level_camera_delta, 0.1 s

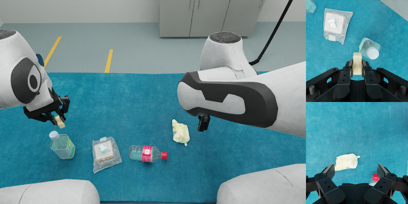R 162 580 395, 0 100 0, -14 0 -99, 85. L -341 562 386, 1 100 -1, -85 1 -52, 16. Camera 772, -1 77 63, 100 1 0

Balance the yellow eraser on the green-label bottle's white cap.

R500500500 L497499498500501501484
